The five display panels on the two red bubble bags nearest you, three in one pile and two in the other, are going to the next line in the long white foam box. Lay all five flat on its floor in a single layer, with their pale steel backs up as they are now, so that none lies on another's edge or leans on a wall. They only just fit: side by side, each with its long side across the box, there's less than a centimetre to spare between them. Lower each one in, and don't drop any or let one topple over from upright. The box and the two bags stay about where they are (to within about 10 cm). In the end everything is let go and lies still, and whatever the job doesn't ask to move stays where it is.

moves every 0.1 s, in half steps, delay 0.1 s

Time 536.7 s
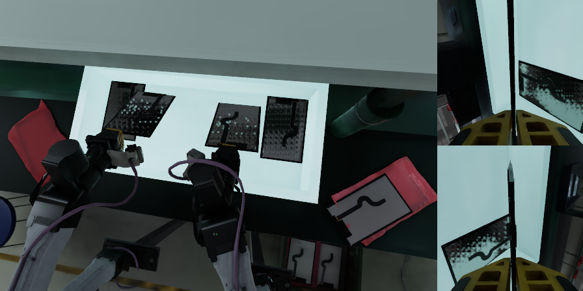C580 R490653274509567574509426566003 L412651285510565575489576436003

R509544535 L502552528
R508540527 L502550522496496498497
R510542525 L499550518494496498497
R512546523 L499556518492496499497
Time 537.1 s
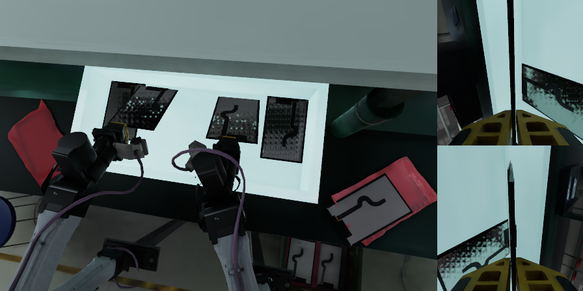C580 R489655279508565576509424564003 L413653290510563577489577438003

R514550521 L499558516492496499497
R513548515496500496497 L501554512492496499497
R513544515 L499552510492496499497
R513544515496500496497 L499552510492496499497
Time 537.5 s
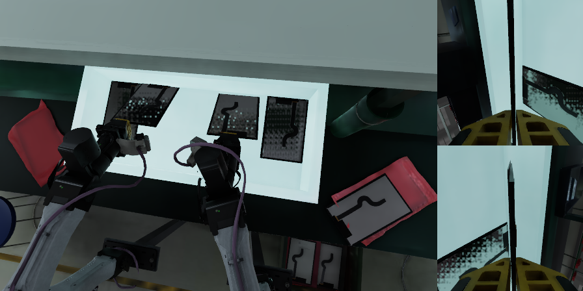C580 R490658282508565576509424564003 L413655292510563577489578438003

R513546515496500496497 L499554510490496499497
R513542511496500496497 L498552506490496499497
R513536507496500496497 L498546500490496499497
R512532503496500496497 L498540498492496499497
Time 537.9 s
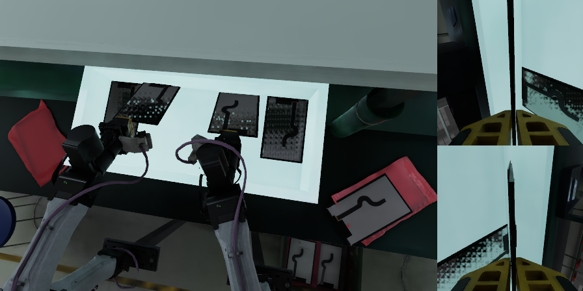C580 R490660284508565576509424564003 L413658294510564576489577437003

R512532501496500496497 L498538498492496499497
R512532501494500496497 L498538498492496499497
R512534501494500494497 L496540496492496499497
R510530499494500496497 L496538494492496499497
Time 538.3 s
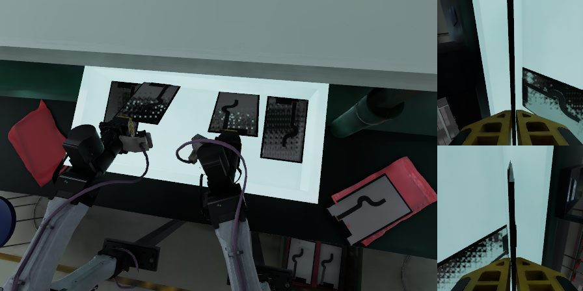C580 R491661284508565576509424564003 L413659294510564576490577437003

R506522498 L498530494492498499497
R504508500 L500514498
hold
R500496502
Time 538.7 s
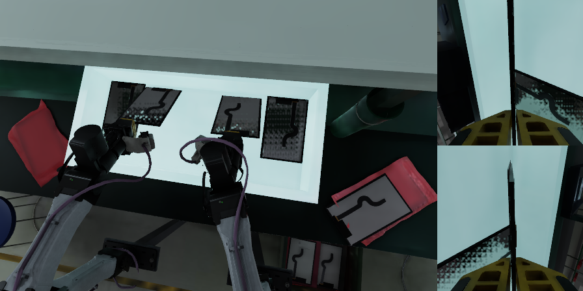C580 R492664284509567574507425566003 L413663294510566574491575434003

hold
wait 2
R504498506500504500497 L503500508
R509500513500508500497 L503504514
R509504513500508500497 L503508516
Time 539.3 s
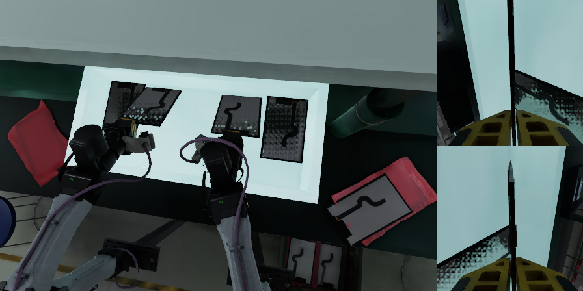C580 R492665284509567574507426566003 L413664294509567574491574434003

R509506513502506500497 L503506516
R507500512504506500497 L503502514
R507506510504506500497 L503508510
R507506514502506500497 L503506514
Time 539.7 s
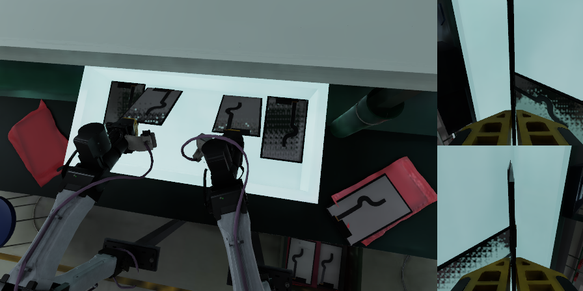C580 R492667285509567574508426566003 L413665295509567574491574434003

R509504515 L503506518
R509504515 L503506516
R509502513 L503502514
R509508509500504500514 L501508510500500500514
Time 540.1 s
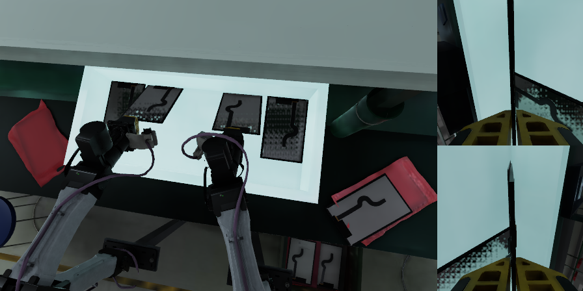C580 R492667287510566574508425566003 L413666297510566575491575435003

R509514509500504500506 L501516510500500500506
R509532509494504500512 L501532510492500501512
R508552503484504501506 L500552506484500503506
R506574494474504502521 L500572494474500504522
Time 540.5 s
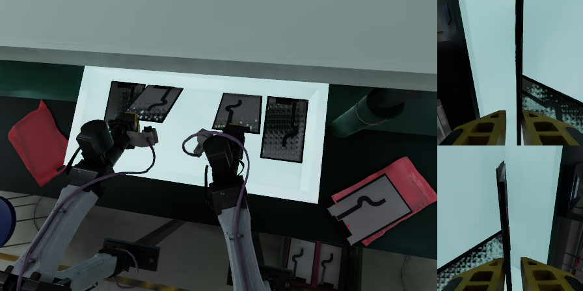C580 R493668289510565575509424564017 L414668299510566575491576435017

R503582484468502502516 L499576486470502504517
R500588472466502505524 L496582474468500504524
R499594462464502507517 L495588464466502505516
R499586460468502506509 L495582462468502504509
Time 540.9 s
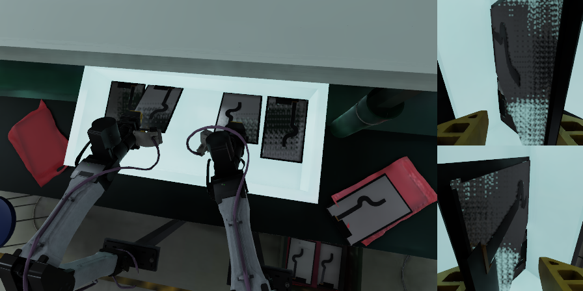C580 R492679288509573568510431572048 L414678298509573568490569428048

R501594456468502504508 L495590458468502504508
R502600452466504505508 L495598454466502505508
R503582460472504502500 L495586456470502504500
R503572466472504504507 L495576462470502504508
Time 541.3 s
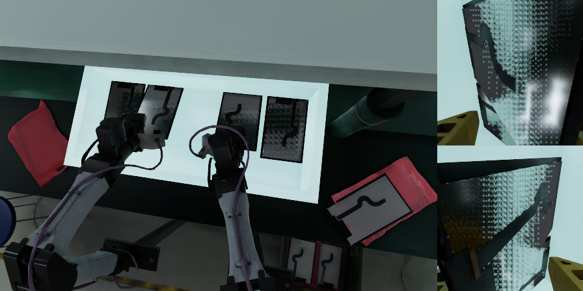C580 R492689285508579561511439578056 L413687295507579561489561422056

R504564470472504504507 L495566466472502504507
R506554467460504505520 L497556466460500505520
R506544467450502506517 L497546466450500506517
R503528466446502506523 L497532466446500506523
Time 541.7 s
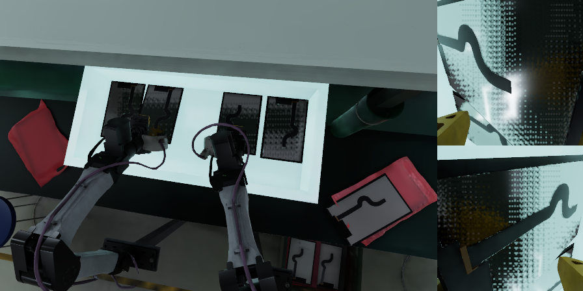C580 R492695284507585551512448585079 L413694294506585552489552416079

R503524458446502508514 L495526456444502506514
R502528444444502506507 L494530442444502506507
R499534430442502506500 L493536428442502506500
R501514430448502504500 L493516428446502506500
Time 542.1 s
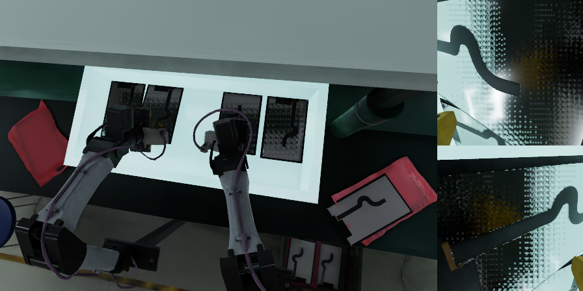C580 R492695285504592538513462591093 L413693295504592539488539409093

R501492432452502504500 L493492432452502504500
R502490442462504503500 L494488444464502503500
R504498450470504502500 L494498448470502502500
R506520445470504500500 L494520442470502502500
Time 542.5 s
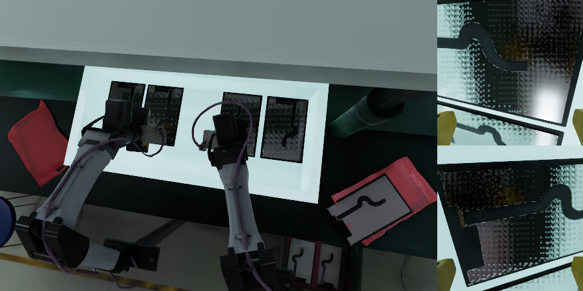C580 R491690284502595532514468594093 L413690294503595531487531406093

R506526443470502500500 L494522444470502502500
R504524448472502500500 L494520450474502502500
R502524452474502500500 L497518454476502502500
R503522458478502500500 L497518460478502500500
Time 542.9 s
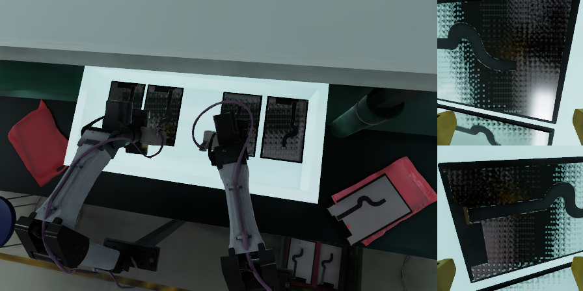C580 R492691282502596527514473595093 L413690291502596526487527404093

R503518464482502499500 L497516466482502499500
R504510472486502499500 L498512474486502501500
R502506480490500499500 L497508480490500501500
R503504488 L497504488
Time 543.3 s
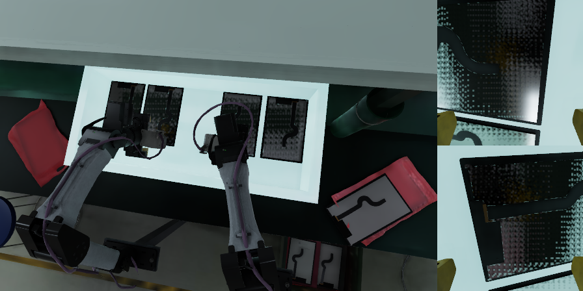C580 R492693278503598520515480597093 L413692287502598520487520403093

R502502496 L498502496
hold
R500498504
R500498504
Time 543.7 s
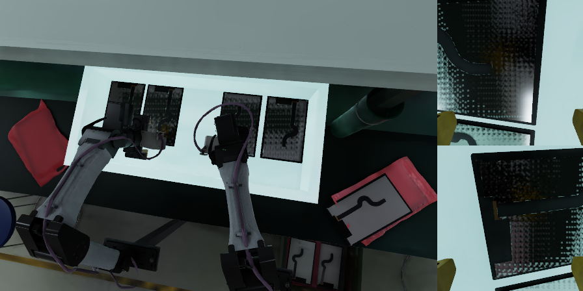C580 R492693277503598519515481597093 L412692287502598519487519403093

R500498504
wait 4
R516464497504506498500 L498478498
R531428490508510495500 L496454494
R553412486510512493494 L480440496
R569402485512514493494 L465434493
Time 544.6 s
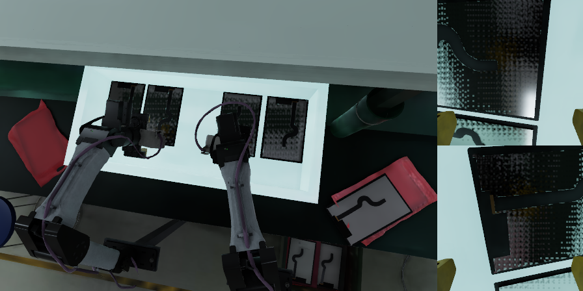C580 R495690276504598518517482597091 L412689288502598519488519403093

R579404484514514493494 L453434491
R581416482512512493500 L449430490
R579426478509510491495 L453428489
R574428476507508491500 L455426487502506500500
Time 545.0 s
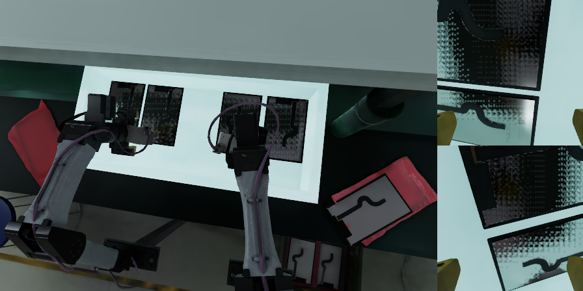C580 R506680275506597522525477594085 L404683289502598518490518402093

R574428470509506491495 L457426483502506500500
R576428466511506491500 L454426477502506500500
R575436454513512489493 L460432471502506500500
R572450444513516487494 L463438467502506500500
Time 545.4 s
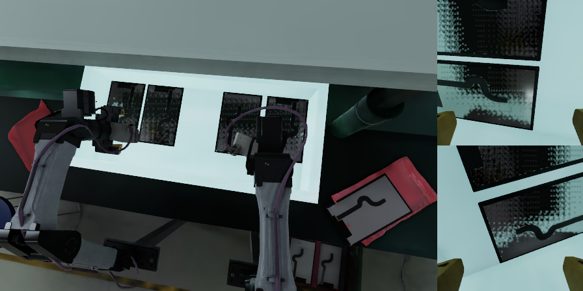C580 R520670272510596527531471591077 L394674289502598518490518402093

R567468433513518485490 L473444464502506500500
R567478431515522485493 L477450464502506500500
R565482431517522485490 L479452461504506500500
R565482435521524484493 L479454461504504500500
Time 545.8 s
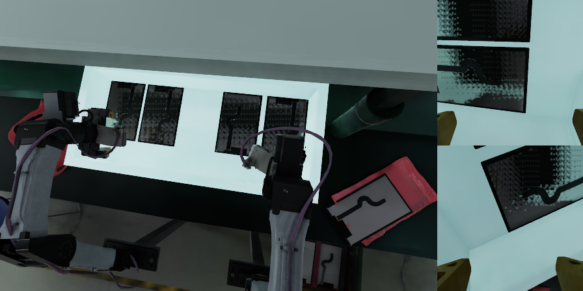C580 R530668259518595527539468586065 L389669285502598518489518402093

R563484437523524484491 L481458457
R563484437523526482494 L484466453
R564484439523526482490 L486476447
R564484439523526482493 L488480445
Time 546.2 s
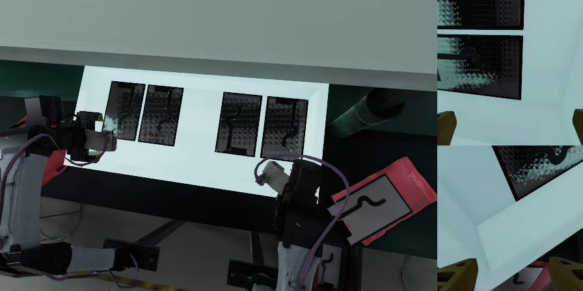C580 R539668248526591531547459578053 L385664281502598520489520403093

R563488437523526484490 L488482445
R563490437523526482494 L488482445
R561494437521526482491 L488482445
R562498439521524482493 L490484445
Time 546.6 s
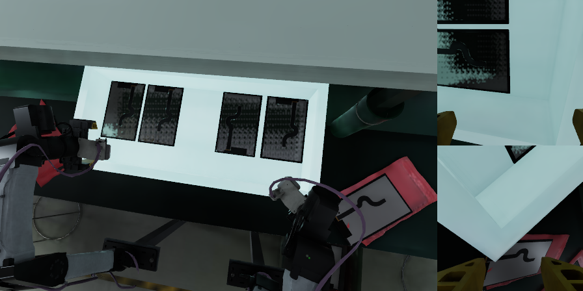C580 R548668238534588534555452568043 L382663275502598519489519403093

R560506441521522482491 L490484447
R560512441519520483494 L490486447
R556520448519518483492 L490486445
R555524452519516483495 L490486445
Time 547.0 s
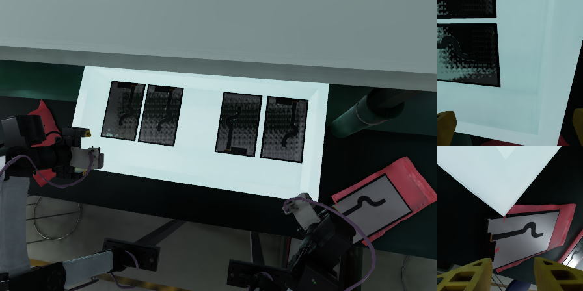C580 R558672224545583533562444555030 L378661269502598520489520403093

R536514475517508485500 L497490456
R533510483517504485495 L499490460
R531508488517504485495 L501494462
R533514481517506487500 L499494460
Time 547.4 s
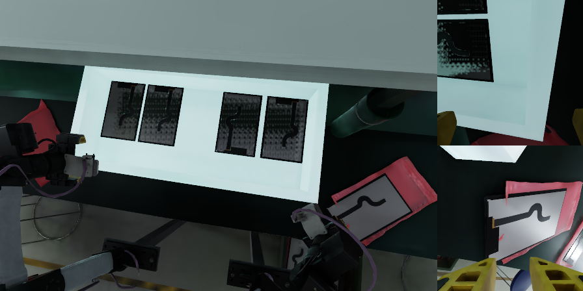C580 R564677218550580533564440548024 L376659264502598520488520403093

R523506490513504489500 L501494466
R520500497513502489494 L504494468
R518498499513500487494 L506494469
R517504491511502489500 L504496470
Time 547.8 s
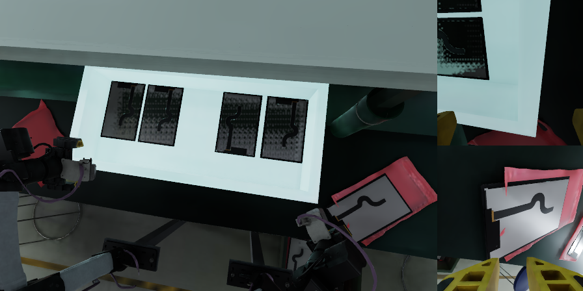C580 R567680214553578533565438544019 L375659262502598520488520403093

R515504491509502489500 L504494472
R514498495509502489500 L504496474
R514498497509502489500 L506496473
R512498497509502489500 L506498473
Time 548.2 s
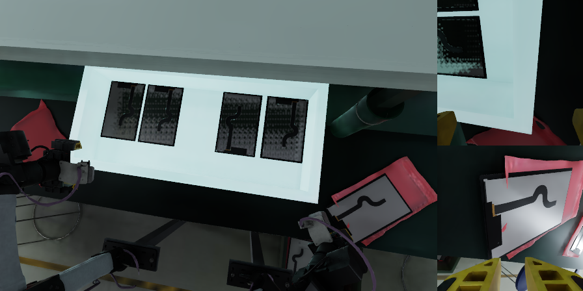C580 R568682212554577533565436542019 L374658260502598520488520403093

R514500495509502489500 L506496471
R510498499509500491500 L506496475
R508494501507498491500 L506496477
R504490506507498491500 L509498481
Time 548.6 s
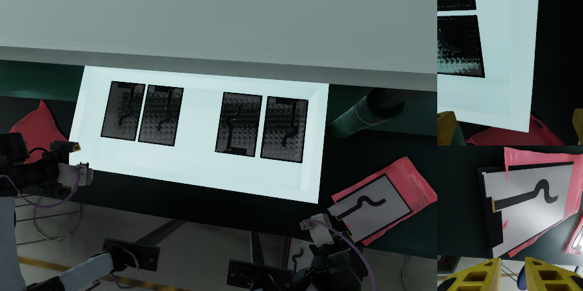C580 R570684211555576533565435540019 L374658259502598520488520403093

R502490506505498492500 L509500481
R502492504505498492500 L509500481
R502492504505498492500 L509498481
R502492504506500494500 L507496485
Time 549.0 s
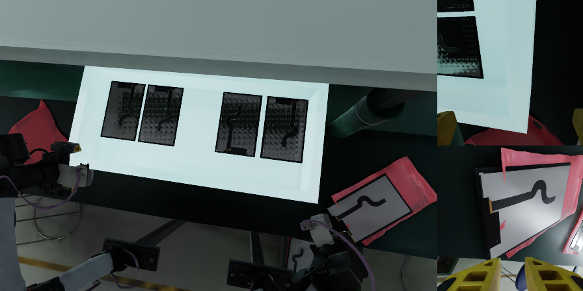C580 R570683211556575534564434540019 L374658258502598519488520403093

R502494504 L505498492
L504502496
hold
hold
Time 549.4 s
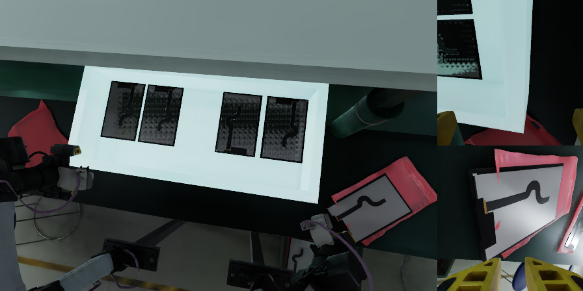C580 R570682212558573536562432539019 L375658257503598520487520403093

hold
hold
R502532500
R504560500
R504570502
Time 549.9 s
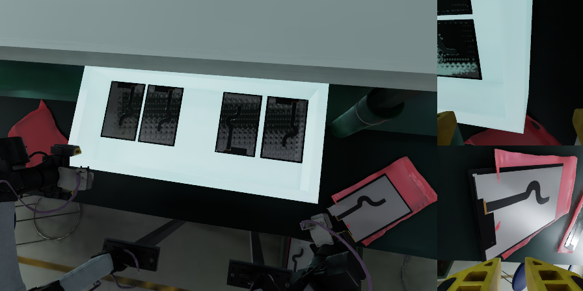C580 R570687211558574536563432539019 L375658257503598520487520403093

R510570505
R521560512506498494500
R521550514505498492500
R523536514505498492500
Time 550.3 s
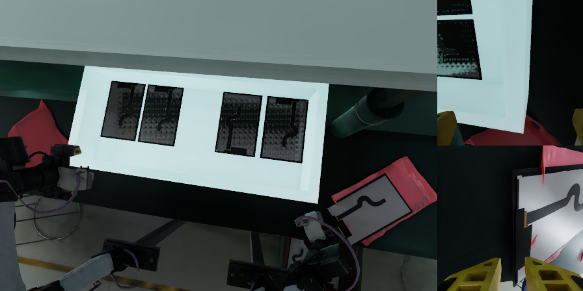C580 R569701210554577533566436541019 L375658257503598520487520403093

R525518518507498489500
R530506522507498489500
R529502518506498494500
R525504514
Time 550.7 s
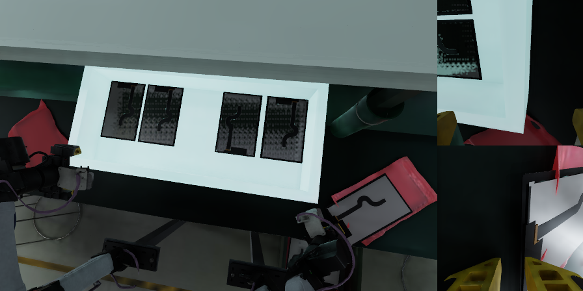C580 R573704213558573536562432538018 L375658257503598520487520403093

R525506514
R523508514
R523510514
R515510509
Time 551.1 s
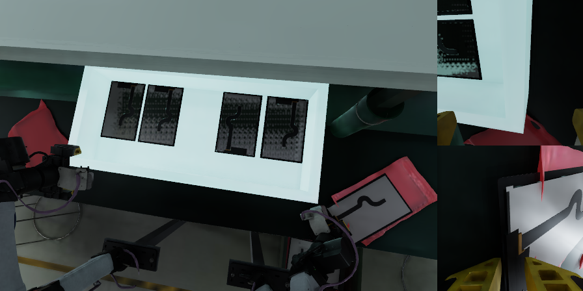C580 R576704215559572537562431537018 L375658257503598520487520403093

R508512503
R504512500496498504481
R502512500494498504481
R500494498501498492488
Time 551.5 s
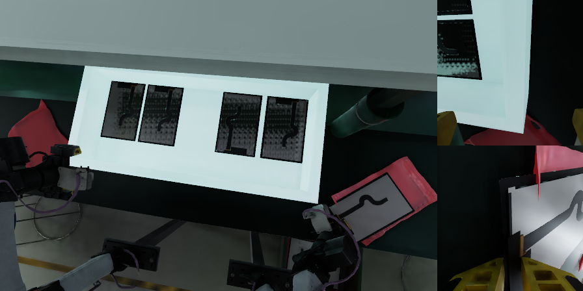C580 R577704216559572537562431537013 L375658257503598520487520403093

R498482496509500481488
R500456498516500469488
R502434498521500460490
R512412503518500467490
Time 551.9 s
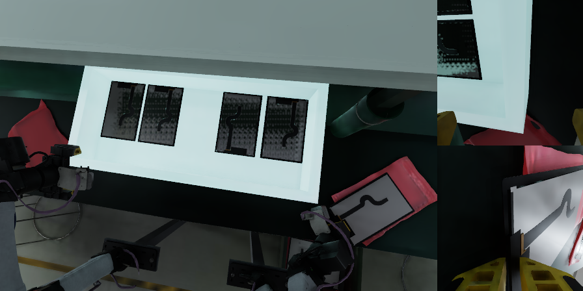C580 R577700215566562542553422532009 L375658257503598520487520403093

R521398510514500475492
R536380521505502490493
R546370527496502500494
R557372534485502517495
